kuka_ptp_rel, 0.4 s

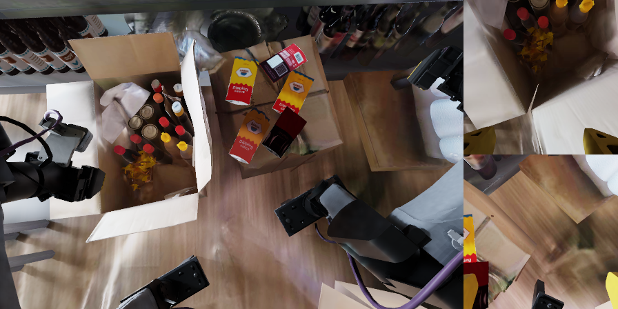R joints -71 70 90 -83 -3 -6, 89 -460 640, 20 -41 -89, -90 -43 -1, 93. L joints 1 91 87 -75 7 45, 317 215 540, 20 -12 -97, -70 -71 -6, 60. Camera 97 -30 1026, 20 -10 -97, -49 -87 -1

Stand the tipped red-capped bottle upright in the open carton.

R: GRIP(93.0)
L: PTP_REL {A1 -0.09, A2 0.17, A3 -0.06, A4 0.17, A5 -0.08, A6 0.02}
L: GRIP(60.2)
